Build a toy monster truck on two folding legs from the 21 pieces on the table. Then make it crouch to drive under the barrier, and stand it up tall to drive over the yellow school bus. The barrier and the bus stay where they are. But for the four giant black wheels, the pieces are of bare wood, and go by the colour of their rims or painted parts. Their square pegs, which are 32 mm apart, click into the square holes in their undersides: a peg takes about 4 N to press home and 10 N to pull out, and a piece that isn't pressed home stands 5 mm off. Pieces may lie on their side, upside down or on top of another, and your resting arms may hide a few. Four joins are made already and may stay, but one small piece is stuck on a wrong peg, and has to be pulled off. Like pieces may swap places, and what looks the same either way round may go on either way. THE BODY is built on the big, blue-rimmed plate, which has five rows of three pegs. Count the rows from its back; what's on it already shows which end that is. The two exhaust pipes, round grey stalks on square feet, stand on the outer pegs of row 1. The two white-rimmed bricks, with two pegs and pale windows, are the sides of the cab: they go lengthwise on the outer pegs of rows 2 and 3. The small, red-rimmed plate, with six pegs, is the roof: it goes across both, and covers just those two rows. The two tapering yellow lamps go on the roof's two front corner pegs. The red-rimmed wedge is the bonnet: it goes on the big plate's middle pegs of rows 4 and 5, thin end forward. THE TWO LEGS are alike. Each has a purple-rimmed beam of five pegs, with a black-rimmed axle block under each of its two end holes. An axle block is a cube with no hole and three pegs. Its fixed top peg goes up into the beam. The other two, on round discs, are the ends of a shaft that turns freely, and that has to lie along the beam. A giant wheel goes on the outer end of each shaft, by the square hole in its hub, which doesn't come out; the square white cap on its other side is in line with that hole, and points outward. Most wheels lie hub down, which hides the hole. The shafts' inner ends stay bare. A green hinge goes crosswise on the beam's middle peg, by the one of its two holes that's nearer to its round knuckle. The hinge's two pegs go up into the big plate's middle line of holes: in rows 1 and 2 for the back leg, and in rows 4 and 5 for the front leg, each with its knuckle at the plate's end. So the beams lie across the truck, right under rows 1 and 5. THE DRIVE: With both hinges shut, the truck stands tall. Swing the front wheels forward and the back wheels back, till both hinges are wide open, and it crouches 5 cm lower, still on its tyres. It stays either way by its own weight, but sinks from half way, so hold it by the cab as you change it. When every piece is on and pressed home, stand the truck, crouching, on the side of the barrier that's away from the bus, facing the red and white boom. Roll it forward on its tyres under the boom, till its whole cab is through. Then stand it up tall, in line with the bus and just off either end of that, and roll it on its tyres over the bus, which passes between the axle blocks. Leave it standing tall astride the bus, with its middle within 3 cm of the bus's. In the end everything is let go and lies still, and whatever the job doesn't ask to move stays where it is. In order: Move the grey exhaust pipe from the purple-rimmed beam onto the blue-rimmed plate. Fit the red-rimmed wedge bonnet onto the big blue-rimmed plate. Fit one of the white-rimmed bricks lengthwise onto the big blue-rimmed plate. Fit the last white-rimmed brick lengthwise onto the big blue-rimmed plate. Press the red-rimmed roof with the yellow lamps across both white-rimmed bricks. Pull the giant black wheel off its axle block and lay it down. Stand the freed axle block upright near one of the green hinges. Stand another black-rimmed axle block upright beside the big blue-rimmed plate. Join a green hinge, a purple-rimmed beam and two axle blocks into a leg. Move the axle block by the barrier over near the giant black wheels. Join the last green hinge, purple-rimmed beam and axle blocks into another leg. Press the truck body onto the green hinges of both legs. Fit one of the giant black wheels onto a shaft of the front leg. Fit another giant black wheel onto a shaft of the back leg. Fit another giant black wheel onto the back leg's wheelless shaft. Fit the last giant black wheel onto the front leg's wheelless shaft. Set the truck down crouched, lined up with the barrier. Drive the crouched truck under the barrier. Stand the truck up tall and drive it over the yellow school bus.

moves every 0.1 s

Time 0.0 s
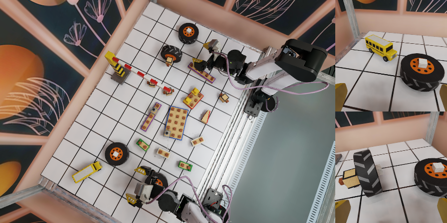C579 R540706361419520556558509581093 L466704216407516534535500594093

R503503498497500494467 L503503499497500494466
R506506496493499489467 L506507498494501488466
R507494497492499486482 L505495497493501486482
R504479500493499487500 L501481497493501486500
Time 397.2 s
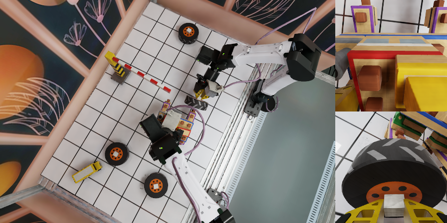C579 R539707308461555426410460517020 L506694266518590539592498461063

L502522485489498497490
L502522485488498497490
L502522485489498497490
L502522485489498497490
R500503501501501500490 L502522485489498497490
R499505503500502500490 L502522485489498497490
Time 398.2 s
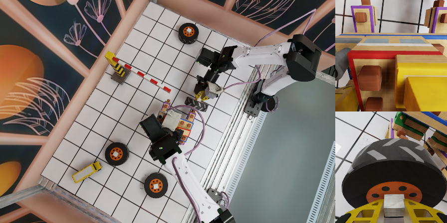C579 R539708306460555426410460519020 L506694266518590539592498461063

R498501502 L502522485489498497490
R499502502 L502522485489498497490
R499502501 L502522485489498497490
R499502501 L502522485489498497490
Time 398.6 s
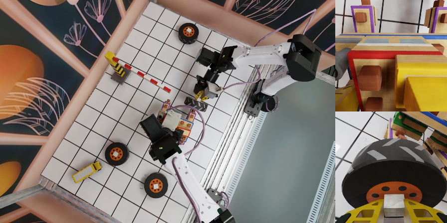C579 R538708307460555426410460519020 L506694266518590539592498461063

R500502501 L502522485488498497490
L502522485489498497490
L502522485489498497490
L502522485488498497490
R500501501 L502522485489498497490
R499501501501501500490 L502522485489498497490
R499501501 L502522485488498497490
R499501501 L502522485488498497490
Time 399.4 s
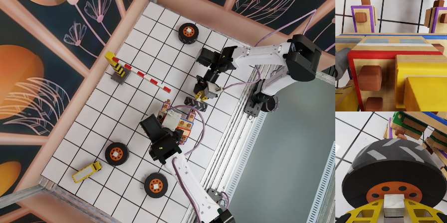C579 R538708307460554427410460520020 L506694266518590539592498461063

L502522485489498497490
L502522485489498497490
L502522485488498497490
L502522485488498497490
L502522485489498497490
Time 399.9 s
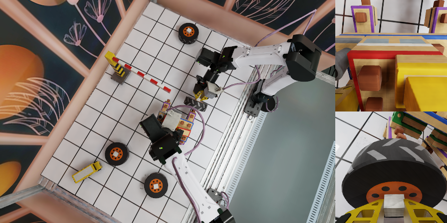C579 R538708307459555427411460520020 L506694266518590539592498461063

L502522485489498497490
L502522485488498497490
L502522485489498497490
L502522485489498497490
R501499499 L502522485488498497490
L502522485489498497490
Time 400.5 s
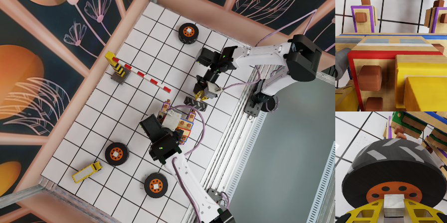C579 R538708307459555427411459520020 L506694266518590539592498461063

L502522485489498497490
L502522485488498497490
L502522485488498497490
L502522485489498497490
L502522485489498497490
L502522485488498497490
L502522485488498497490
R501501493500498499490 L502522485489498497490
R502501487500496499490 L502522485489498497490
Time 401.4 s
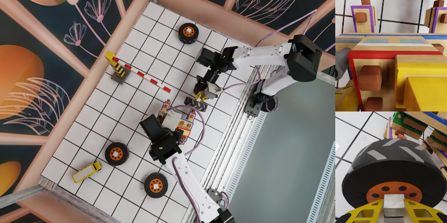C579 R538708306460555427410460519020 L506694266518590539592498461063

R501501488500496500490 L502522485488498497490
R501500494 L502522485488498497490
R501500497 L502522485489498497490
R501500497 L502522485489498497490
R501500497 L502522485489498497490
R501500497 L502522485488498497490
R501500497 L502522485489498497490
R500500497 L502522485489498497490
R500500497 L502522485489498497490
R500500497 L502522485488498497490
R500501495 L502522485489498497490
R499501494 L502522485489498497490
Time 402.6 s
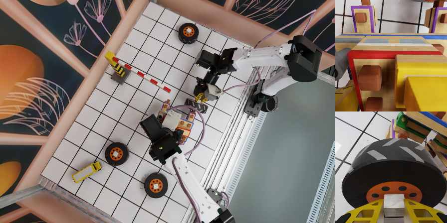C579 R538708304461556427410459517020 L506694266518590539592499461063

R499501494 L502522485489498497490
R500501494 L502522485488498497490
R500501495 L502522485488498497490
R500500495 L502522485489498497490
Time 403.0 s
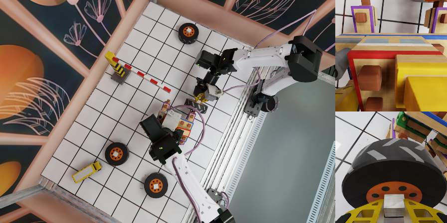C579 R538708304461556427410459517020 L506694266518590539592499461063

R500500495 L502522485489498497490
R500500495 L502522485489498497490
R500500495 L502522485489498497490
R500500495 L502522485489498497490
R500502493 L503523485488498497490
R500503492497498499490 L504524484488499496490
R501503487496497499490 L506527483487499495490
R502503482494496498490 L507529482486499495490
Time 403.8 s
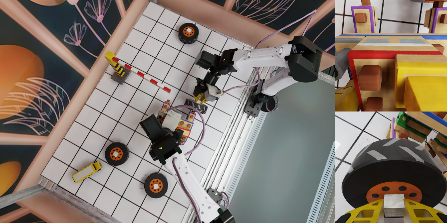C579 R538709304461556427411458516020 L506694266518591539592499461063

R504503480493495498490 L509530482485499494490
R506502478491494497490 L510532481485499493490
R505500481491495497490 L509532482485498493490
R505500482491495497490 L508531482486498493490
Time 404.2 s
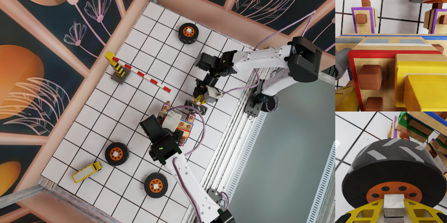C579 R538709303461557428411458515020 L506694265518591538592499460063

R501499491494498498490 L504526485488497495490
R498499500497501499490 L500521487490497497490
R498499499496501499490 L500521487490497496490
R498500499496500499490 L501521488490497496490
R499500498496500499490 L502521488490497496490
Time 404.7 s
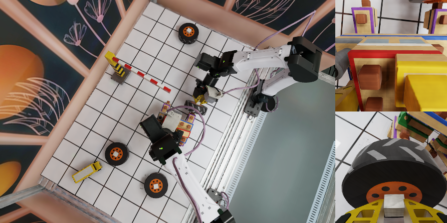C579 R538709303461557428411458515020 L506694265518591538592499460063

R499500498496500499490 L502521488490497496490
R499500498496500499490 L502521488490497496490
R499500498496500499490 L502521488490497496490
R499500498496500499490 L502521488490497496490
R499500498496500499490 L502521488490497496490
R507497507497498498490 L502521488490497496490
R514493515498496498490 L503521489490498496490
R496491525499498498490 L502521489490497496490
R474490533499501498490 L502521489490497496490
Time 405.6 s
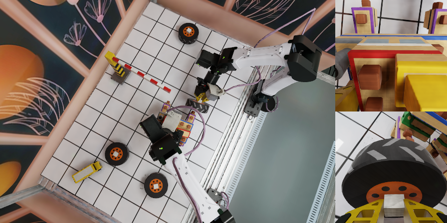C579 R538708306463557427410458512020 L506694265518591538592499460063

R456492530499502500490 L502521489490497496490
R452496525500503501490 L502521489490497496490
R463500517 L502521489490498496490
R471502513498502499490 L503521489490498496490
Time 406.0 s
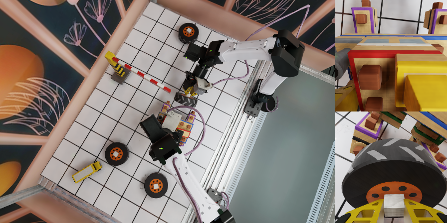C579 R525707312462557428411456512020 L506694265518591538592499460063

R481502510 L502520489490497496490
R487501508 L502520489490497496490
R492500508 L502521489490497496490
R493499507 L502521488490497496490
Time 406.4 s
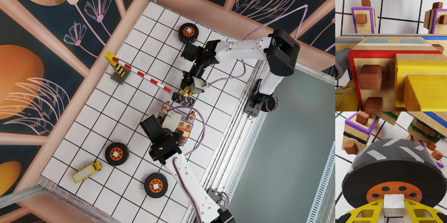C579 R523707312462557427411456512020 L506694265518591538592499460063

R493499507 L502521488490497496490
R493499507 L502521488490497496490
R494500507 L502521489490498496490
R498500505 L502521488490497496490
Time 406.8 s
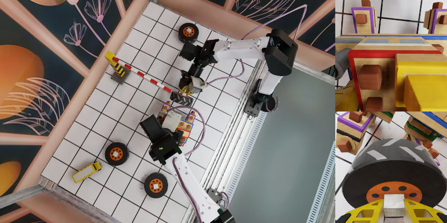C579 R521707313461557428411456513020 L506694265518591538592499460063

R500500503 L503521489490497496490
R501499502 L502521489490498496490
R501499502 L502521489490497496490
L502521488490497496490
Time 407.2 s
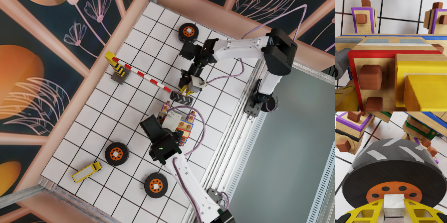C579 R521707313461557427411457514020 L506694265518591538592499460063

L502521488490497496490
L502521489490498496490
L502521489490498496490
L502521489490498496490
R517502500501499495490 L502520489490497496490
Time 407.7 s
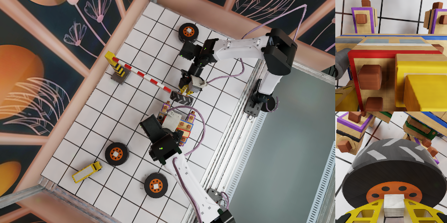C579 R521707313462556427411457514020 L506694265518591538592499460063

R534504499501498491490 L502521488490497496490
R543501498500498494490 L502521489490498496490
R547497496501497499490 L502521489490498496490
R538495490502498510490 L502521488490497496490
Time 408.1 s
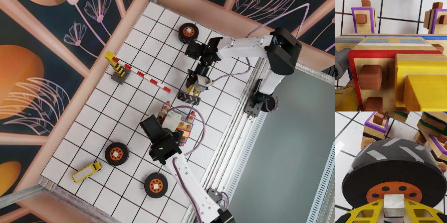C579 R530709314465557426408465516020 L506694265518591538592499460063

R524493485502498520490 L502521489490497496490
R513496483502498522490 L502521489490498496490
R504496485502498523490 L502521489490498496490
R501498487503498517490 L502521489490497496490
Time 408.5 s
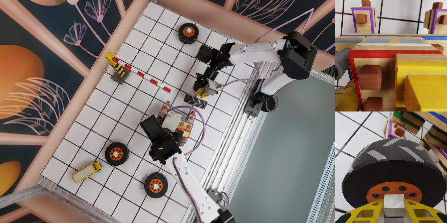C579 R538709310458552425413454517020 L506694265518591538592499460063

R503500486503497511490 L502521488490497496490
R501499488503497508490 L502520488490497496490
R501498492502498506490 L502520489490498496490
R501497495502499506490 L502521489490498496490
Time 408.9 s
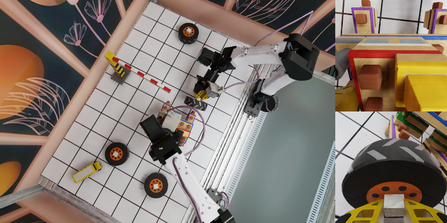C579 R539710308457551425414451516020 L506694265518591538592499460063

R502496495502499505490 L502521488490497496490
R503497495502499505490 L502520489490498496490
R503496495502499505490 L502521488490498496490
R502497496502499504490 L502521489490497496490
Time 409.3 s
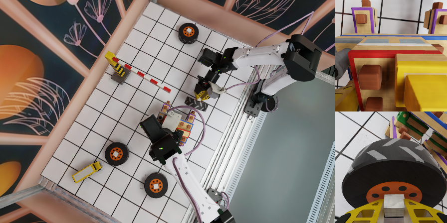C579 R539710307456550425415449515020 L506694265518591538592499460063

R500498497501499503490 L502520489490497496490
L502521489490498496490
L502521489490498496490
L502521488490497496490
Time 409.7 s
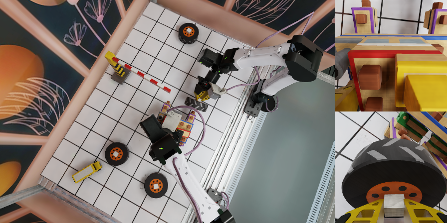C579 R539709307456550426417447514020 L506694265518591538592499460063

L502520489490497496490
L502521489490498496490
R498501497 L502521488490498496490
R496503495500501500490 L502521488490497496490
R496503496 L503520489490498496490
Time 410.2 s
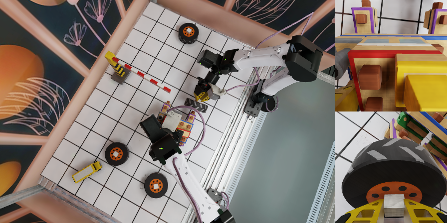C579 R539710306456550425416447514020 L506694265518591538592499460063

R497502499 L502521488490498496490
R497500502 L502520488490497496490
R497500503 L502521489490497496490
R498500502 L502521489490498496490
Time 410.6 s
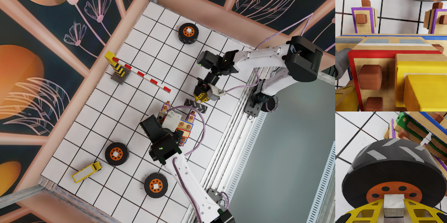C579 R538710305455549425417447515020 L506694265518591538592499460063

R499501502 L502521488490498496490
R499501502 L502521488490497496490
R499501502 L502521489490498496490
R499501502 L503521489490498496490
L502521488490498496490
L502521488490497496490
L502521488490497496490
L502521488490498496490
L502521488490498496490
R499501502 L502521489490497496490
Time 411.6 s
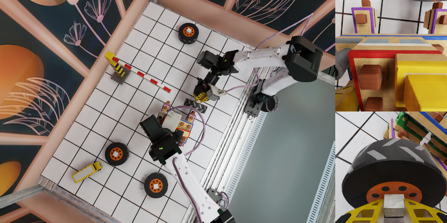C579 R538710305455549425417447515020 L506694265518591538592499460063

R499501503502501500490 L502521488490497496490
R499501503 L502521488490498496490
R499500502 L502521488490498496490
L502521489490498496490
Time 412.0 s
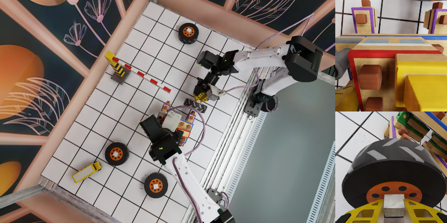C579 R538711305455551426417447514020 L506694265518591538592499460063

L502521489490498496490
L502521488490497496490
L502521488490497496490
L502521489490498496490
L502521488490498496490
L502521488490498496490
L502521489490498496490
L502520489490498496490
R501500494499498500490 L502521489490497496490
R502500487499495500490 L502521488490497496490
R502500488499496500490 L502521488490498496490
R501500490499497500490 L502521488490498496490
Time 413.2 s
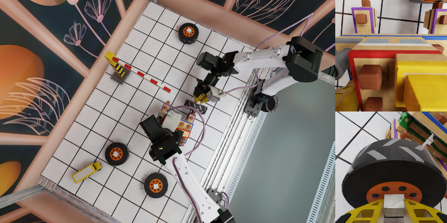C579 R538710304457551425416446512020 L506694265518591538592499460063

R501500495 L502521488490498496490
R501500496 L502521489490498496490
R502500496 L502521489490498496490
R502501496 L502521488490498496490
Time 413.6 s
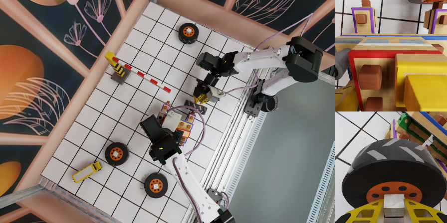C579 R538710303456550425417446512020 L506694265518591538592499460063

R502501496 L502521488490497496490
R502501497 L502520489490497496490
R502501497 L502521488490498496490
R502501497 L502521488490498496490
R502501497 L503521489490498496490
R502501497 L502521488490497496490
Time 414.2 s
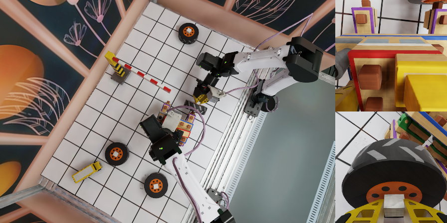C579 R538710303456550425417446512020 L506694265518591538592499460063

R502501497 L502521488490498496490
R502501498 L503521489490498496490
R502501498 L502521488490498496490
R502501498 L502521488490497496490
R502501498 L502520488490498496490
R502501498 L502521488490498496490
R502501498 L503521488490498496490
R501501498 L502521489490498496490
R500501497 L502521488490498496490
R499501495 L502521488490497496490
R500502495 L502520488490498496490
R500501495 L502521489490498496490
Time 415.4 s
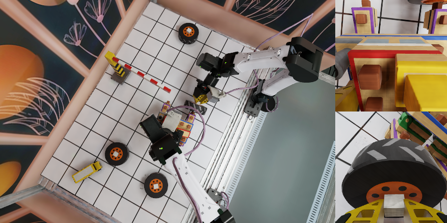C579 R538711303456551426417446513020 L506694265518591538592499460063

R500500495 L502521489490498496490
R500500495 L502521488490497496490
R500500495 L503520489490498496490
R500500495 L502521489490498496490
R500500495 L502520489490498496490
R500500495 L503521489490498496490
R500501494 L503522488490498496490
R500502492498498500490 L505523487489498495490
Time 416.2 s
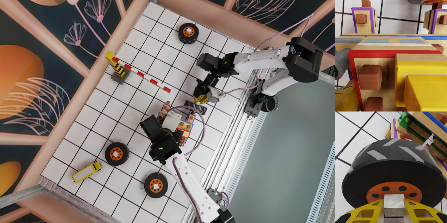C579 R538711303456551426417446513020 L506695265518591538592499460063

R501502487497496500490 L506526486488498495490
R502502482495495499490 L508528486487498494490
R504502480494494498490 L509529485487498493490
R507501478492493498490 L509531484486498493490
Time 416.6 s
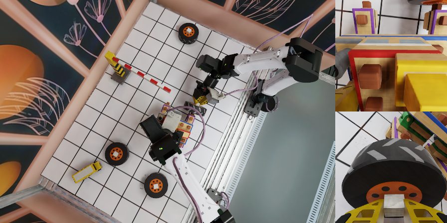C579 R538711302456551426417446512020 L506695264517591537592498460063

R506500481492493498490 L509530485487498493490
R506499483492494498490 L509530486487498493490
R501498493495497499490 L504524489490497495490
R497498502498501500490 L500518492492497496490
R497498502 L500518492492497496490
R497498501 L500518492492497496490
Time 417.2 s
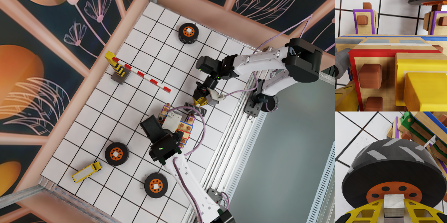C579 R538712301457551426417446511020 L506695264517592536592498460063

R498498501 L502518493492497496490
R498498501 L502518493492497496490
R499499501 L502519493492497496490
R498498501 L502518493492497496490
R498498501 L502519493492497496490
R498498501 L502518493492497496490
R500499502499500500490 L502519493492497496490
R502500504500500500490 L502519493492497496490
R501502506497501502490 L502518493492497496490
R500505508493503504490 L501518493492497496490
R499505507493503504490 L501519493492497496490
R498504506495503503490 L502519493492497496490
